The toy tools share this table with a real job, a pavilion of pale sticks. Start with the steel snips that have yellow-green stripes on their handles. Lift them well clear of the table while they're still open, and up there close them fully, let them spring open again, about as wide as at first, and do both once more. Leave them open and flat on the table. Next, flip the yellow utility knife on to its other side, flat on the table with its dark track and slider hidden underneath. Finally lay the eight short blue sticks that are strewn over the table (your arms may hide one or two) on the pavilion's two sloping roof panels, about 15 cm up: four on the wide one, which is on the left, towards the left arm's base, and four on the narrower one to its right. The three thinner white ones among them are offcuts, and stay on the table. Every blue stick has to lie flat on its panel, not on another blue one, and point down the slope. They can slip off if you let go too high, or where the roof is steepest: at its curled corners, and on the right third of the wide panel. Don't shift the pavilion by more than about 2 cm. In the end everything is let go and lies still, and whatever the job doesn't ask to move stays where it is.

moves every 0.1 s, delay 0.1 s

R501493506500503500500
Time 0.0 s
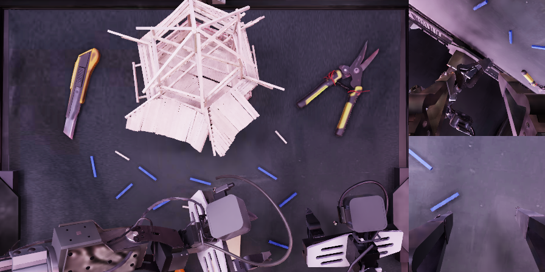C589 R557660224488587547599504517058 L527645214586551495474552581057

R502485512501506500500
R505466528502513500500
R505450540503518500500
R506443549503522501500
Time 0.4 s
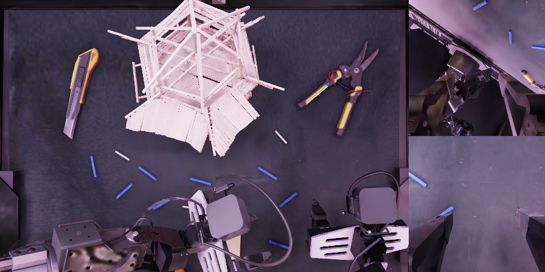C589 R560654230495587550600502507058 L527645214586551495474552581057

R507443551503522501500
R509446556503523501500
R510449561503523500500
R507460550503519500500
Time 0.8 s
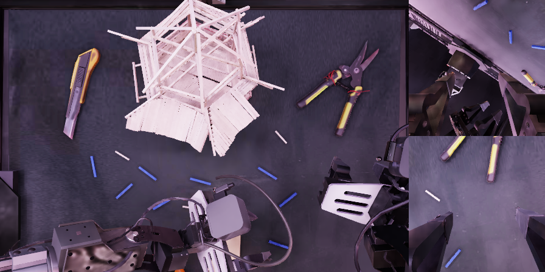C589 R563634252512585552597501477058 L527645214586551495474552581057

R504471537502513501500
R499484518501505501500
R497490509
R496494503
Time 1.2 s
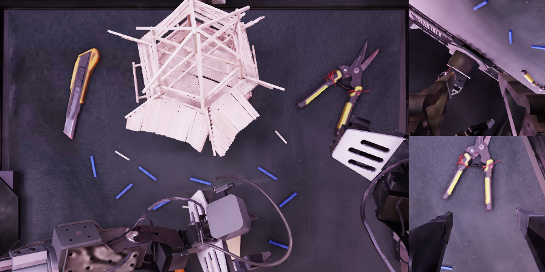C589 R565628260518584551594501466058 L527645214586551495474552581057

R497495502
R497495502
R497495502
R497496502
R498497501
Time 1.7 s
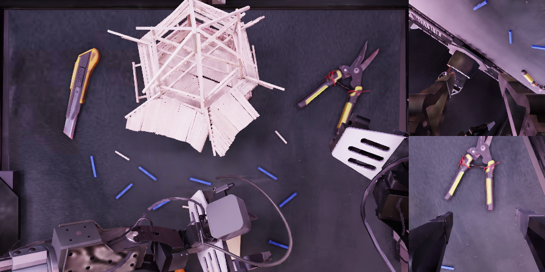C589 R565627261517584551594501466058 L527645214586551495474552581057

R499498501
hold
hold
hold
R503508503497500501484
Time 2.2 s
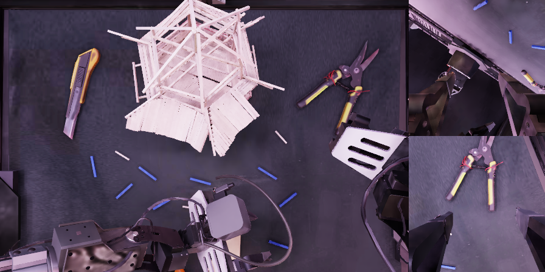C589 R564627261517584552594502466058 L527645214586551495474552581057

R505516505494501502484
R511536510487501505491
R517551513481501506500
R520560516477502508500
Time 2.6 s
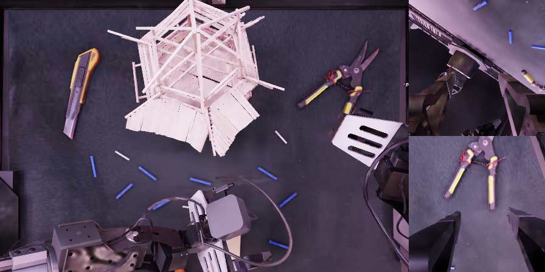C589 R566634264514589543594502467043 L527645214586551495474552581057

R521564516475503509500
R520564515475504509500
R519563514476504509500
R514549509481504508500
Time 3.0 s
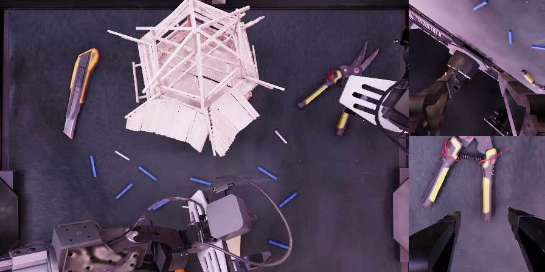C589 R572654272505599516594500466043 L527645214586551495474552581057

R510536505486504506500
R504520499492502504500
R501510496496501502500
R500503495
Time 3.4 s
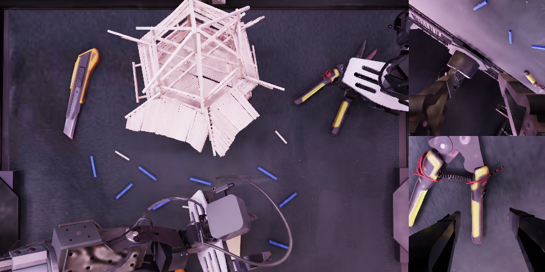C589 R576665275500600502593501463043 L527645214586551495474552581057

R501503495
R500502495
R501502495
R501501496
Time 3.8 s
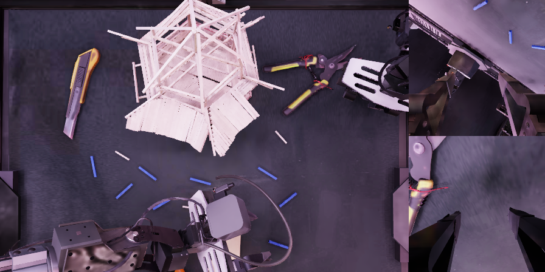C589 R576665275500600501593501463043 L527645214586551495474552581057

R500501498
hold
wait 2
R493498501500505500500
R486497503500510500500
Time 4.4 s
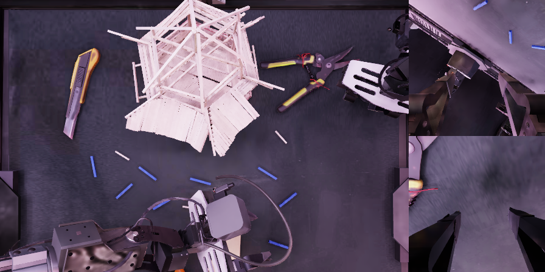C589 R576666274500600500592501461043 L527645214586551495474552581057

R470495508501519500500
R458494511501525500500
R451497512500528501500
R450500513501529501500
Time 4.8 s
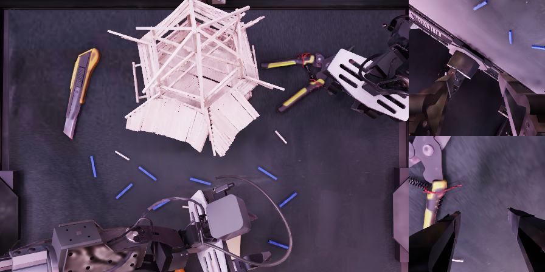C589 R565665276500600500577500436043 L527645214586551495474552581057

R459508511501523501500
R468514508500517500500
R482517506500509500500
R490518504501504501500
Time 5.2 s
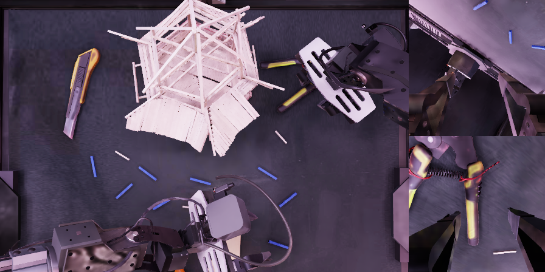C589 R555669278500600500561500421043 L527645214586551495474552581057

R494515503
R497514501
R499513499
R499512499
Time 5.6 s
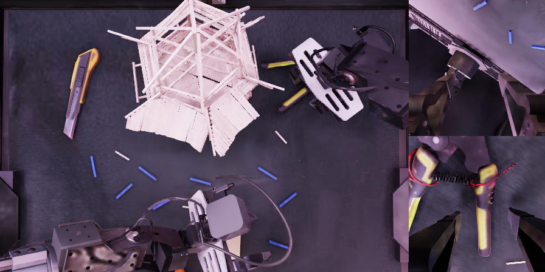C589 R553674280499600501559502419043 L527645214586551495474552581057

R500510498
R500508498
R500505498
R500504498
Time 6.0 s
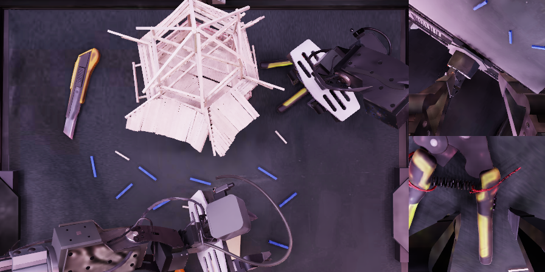C589 R553676280499600501559502419043 L527645214586551495474552581057

R500504498
R500504498
R500504498
R500504498
R500504498
R500504498
R500504498
R500504498
R500504498
R500504498
R500504498
R500502499500500500484
R500500499500500500484
R500500499500500500463
R501501499500500499471
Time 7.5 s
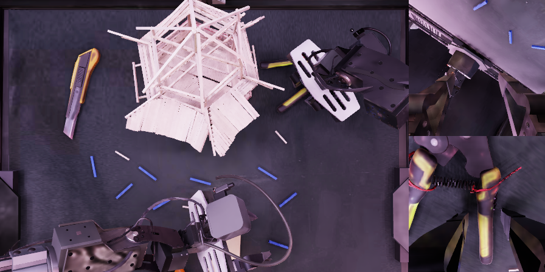C589 R553676280498600502559502419022 L527645214586551495474552581057

R500500500500500500485
R500500500500500500488
R500500500500501500488
R500500499500500500488
R501495499
R502490499
R505479496502499500490
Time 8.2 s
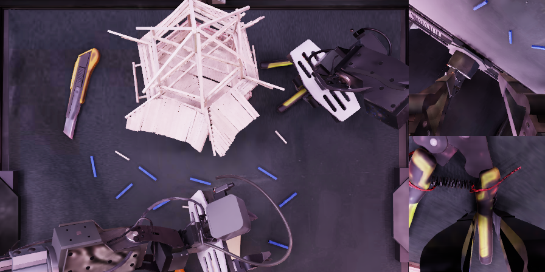C589 R553676280498600501559502419013 L527645214586551495474552581057

R507469494503498501490
R514461482508492502490 L497494503501499501460
R521458470512486503490 L494488505502497502460
R517456457516481504490 L486474511504494504464
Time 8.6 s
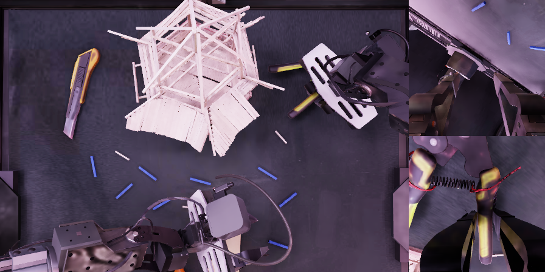C589 R557667275498600506563506423013 L527646215585553496472551581034

R510457450518478506490 L481460515505491505483
R497461446518477507490 L478453517498489508494
R488464447517478507490 L478452517491487510500
R478466447517478508490 L485452516478487508500
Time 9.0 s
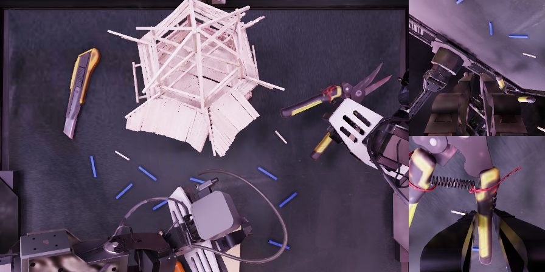C589 R560652257487596524579525444013 L520638221578562507458545579006

R483478466511485506490 L493461513479490503500
R480479466511484506490 L497462515474491502500
R470480466513483508490 L499461512470495500500
R455477455515478511490 L500458514467497498500
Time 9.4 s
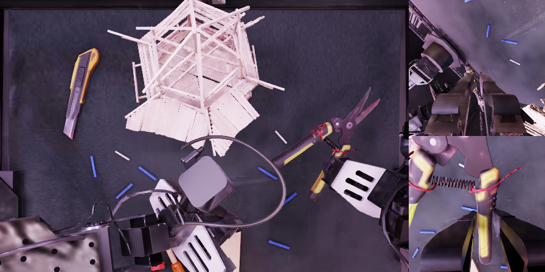C589 R553644242473590534585538464013 L516630225571570498445558560006

R449478456514478513490 L502462513472498495500
R447477461512479514490 L504468508478499494500
R456481471509484511490 L504477503488500495500
R465484478507488509490 L504485500495500496500
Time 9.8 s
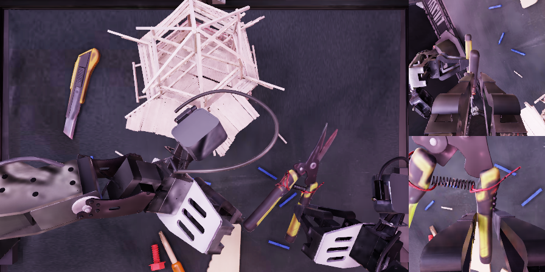C589 R539638227453580536584553492013 L515621229572566479445574538006

R478488489505494505490 L504490501499500497500
R486491495503497503490 L504491501
R491493499 L503492502
R493494500 L503492502
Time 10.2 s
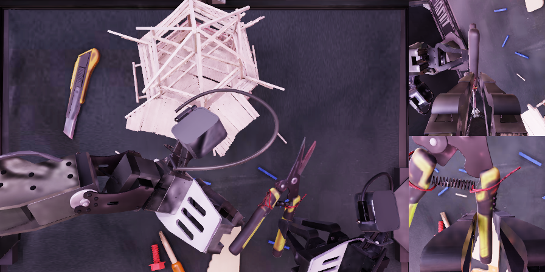C589 R534636223447576536582557500013 L515620228573564477446576536006

R493494500 L503493502
R493494500 L502494502
R495495500 L501496502
R497497500 L500497502
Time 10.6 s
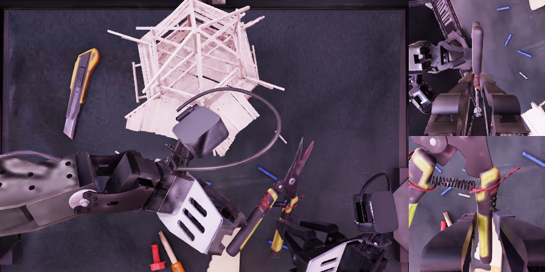C589 R532635223446576537582558501013 L516619229574563477447576536006

L500498501
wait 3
L502501497
L503503495
L507508488500501500500
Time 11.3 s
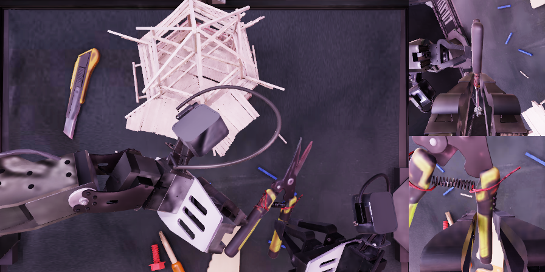C589 R532635223446575537581558501013 L516618230575562478447577536006

L510514481
L515522475
L517526474
L518527478
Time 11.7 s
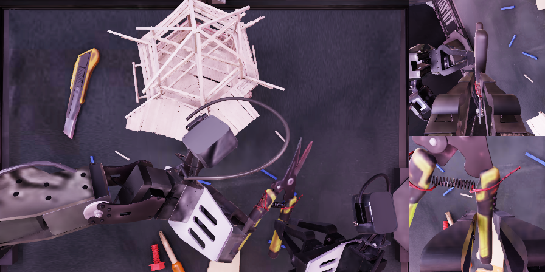C589 R532635223446575537581558501013 L520622225575562478448577537006

L519525481
L516521486
L512516490
L506512492
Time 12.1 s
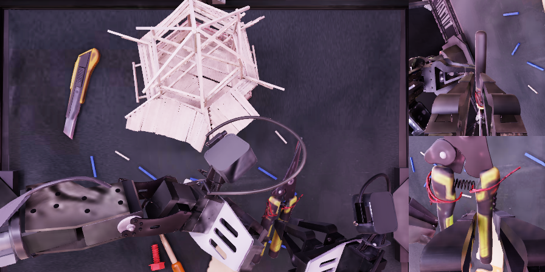C589 R532635223446576537582558501013 L525627221575562477448577536006

L504509494
L503508494
R498498500 L503508494
R498498500 L503508494
R498498500 L503508494
R498498500 L502508494
R498498500 L502508494
R498498500 L502508494
R498498500 L502508494
R498498500 L502508494
R498498500 L502508494
R498498500 L502508494
R498498500 L498505496500502501500
R498498500 L495501498
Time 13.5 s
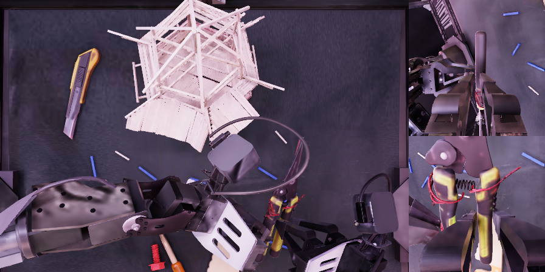C589 R533636223447576537582557500013 L526628221575562477448577537006

R498498500 L487492504499502500500
R498498500 L479484511
L476479518
L477480521
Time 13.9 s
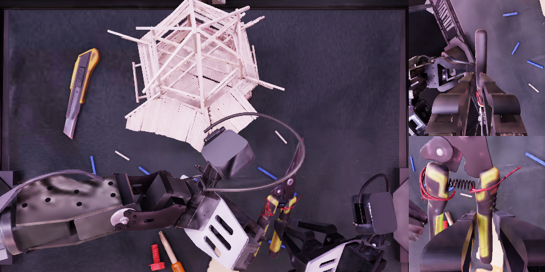C589 R532635223445575537581558502013 L522623224575561475449578537006

L484488515
L489495508
L494500500
L496500496
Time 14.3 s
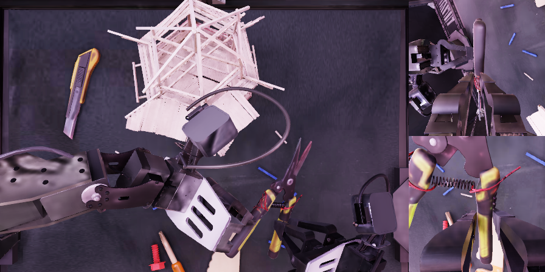C589 R532635223445575537581558502013 L518620229575561476449577537006

L500505492
L503509487
L508517480
L512525474
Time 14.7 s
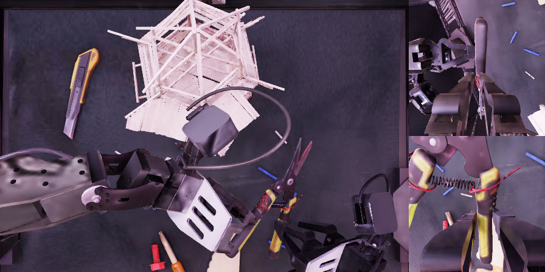C589 R532635223445575537581558501013 L519619228576560477450578537006

L515532474499502503500
L517533477499501503500
L515528482500501503500
L511523487500502503500
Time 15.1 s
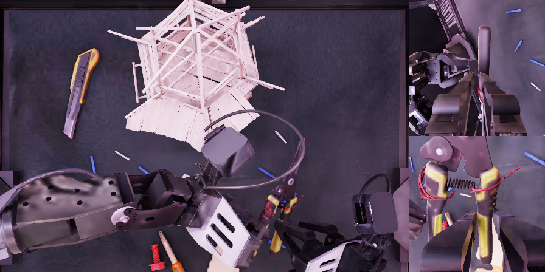C589 R532635223446576537582558501013 L525625222576560476450578536006

L505516492
R498499500 L502513492
R498498500 L501512492
R498498500 L501512492
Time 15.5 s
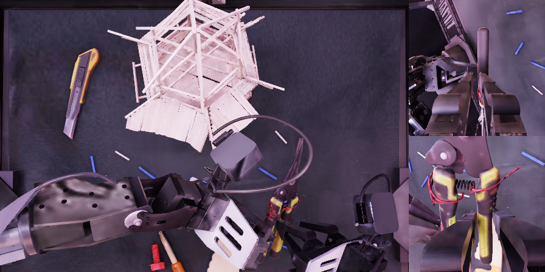C589 R533636223447576537582557500013 L527627221576560476450578537006

R497498500 L501512492
R497498500 L500512492
R497498500 L501512492
R497498500 L501512492
R497498500 L501512492
R497498500 L500512492
R497498500 L500512492
R497498500 L501512492
R497498500 L501512492
R497498500 L497508494
R497498500 L493506496
R497498500 L485497502
R498498500 L477489507
L473484514499499502500
L472484518499497503500
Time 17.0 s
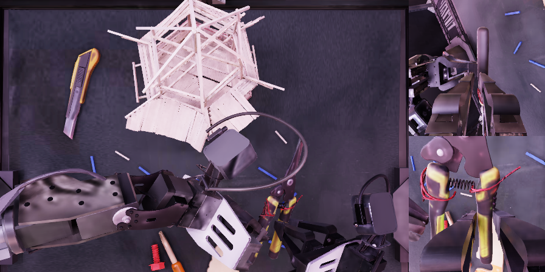C589 R532635223445575537581558502013 L523624223575561475450578537006

L459492519501490508500
L446501517502484513500
R504502504499501499490 L432508514503477517540
R508503507498501497490 L423513513504473520540
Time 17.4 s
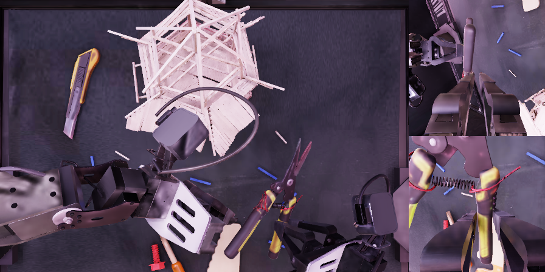C589 R532635223445575536581559501013 L506620232571569490434571523018

R523508520495503493490 L419517511503473522539
R536514532492506488490 L418520510502473524520
R550521545489509484490 L421525517499472524508
R558525550487510482490 L424530523497472524500
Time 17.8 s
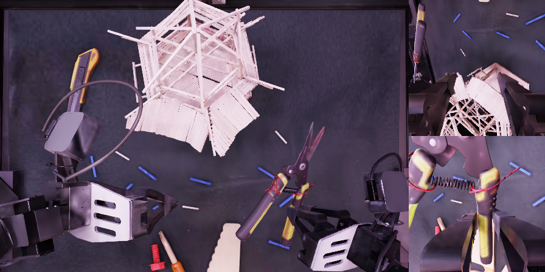C589 R539635230452581534586552496013 L483622235555583510417556498056

R557529550485511483490 L429535530494471523500
R553532547485510484490 L431539537491470523500
R546540543484510485490 L434540538489470521500
R541546541483510485490 L437539535487471519500
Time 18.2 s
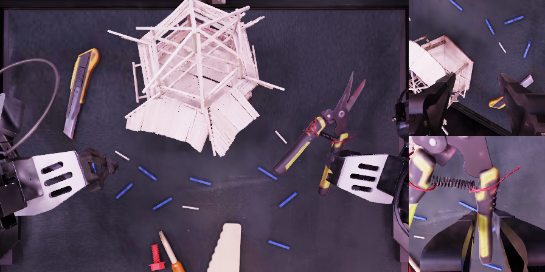C589 R556643250472592526593533482013 L460631246529594517413534464056

R537552540482510485490 L437539532485471517500
R535552540482509486490 L437539532484470517500
R527548536485509490490 L448535524486476514500
R522546531487508492490 L461528514488483511500
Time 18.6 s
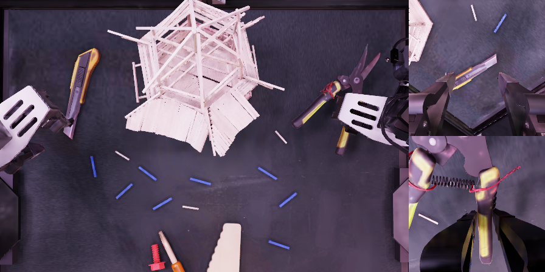C589 R571662267494599508594509467013 L437641261508599508430511429056

R512540518492505496490 L478520503492492508500
R505535507495503498490 L488515497495497506500
R501524500 L493512494496500505500
R500516497 L494511494496500504500
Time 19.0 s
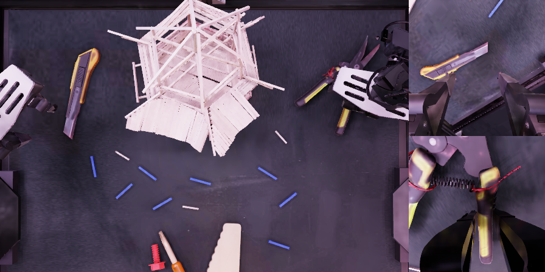C589 R574672273498600502593502463013 L433643263505600504435506424056

R501509496 L494511494496500504500
R501506495 L494511495497500504500
R502504495 L495508496498500503500
R502504494 L496505498
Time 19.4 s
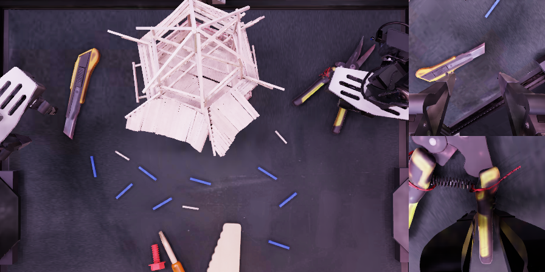C589 R573675274498600502593503464013 L432645262503600502435503425056

R502504494 L498503499
R502504494
R503504495
R503503496
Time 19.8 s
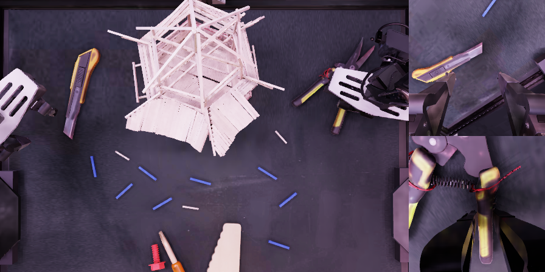C589 R573675273498600501593503463013 L432646261501600501434502425056

R502502497
hold
hold
hold
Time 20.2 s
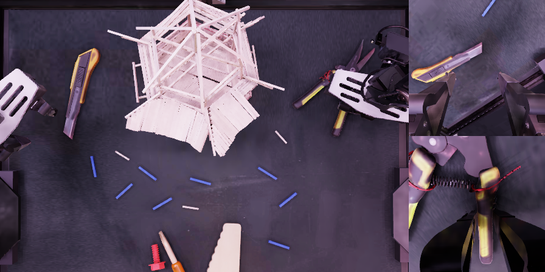C589 R574676272498600501593502463013 L432646261501600501434502425056

R501500500500500500528
R500500501500500500528
R500500500500500500522
hold
hold
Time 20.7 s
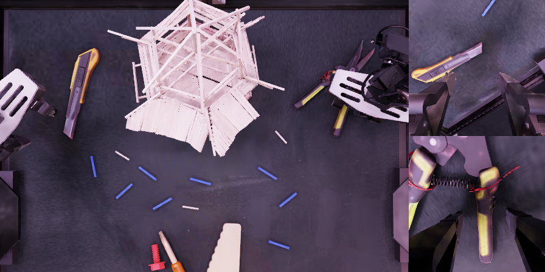C589 R574676272498600501593502463039 L432646261501600501434502425056

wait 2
R499494501
R498488501501500501500
R496475503502499501500
R493465505504499502500
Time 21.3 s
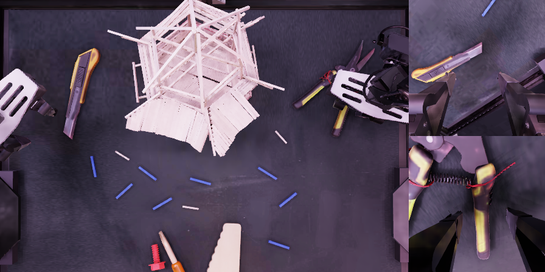C589 R574673272498600500593502463039 L432646261501600501434502425056

R484454497507495500518
R476449488511492498518
R467444476514487496510
R462442469516483494500
